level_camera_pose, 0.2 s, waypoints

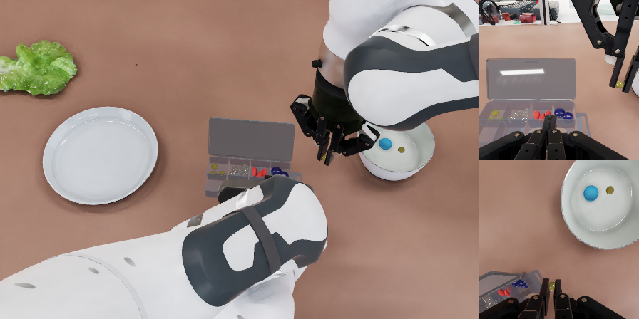R 115 777 476, -6 99 -10, 84 0 -55, 10. L 28 823 449, 8 50 86, 100 0 -10, 1. Camera 854, -2 86 52, 100 2 0
R529694369494599490584500445010 L507706362508550586600500490001

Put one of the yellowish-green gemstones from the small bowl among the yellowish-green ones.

R513696371492598484595503469000 L507706362508549586600500490000
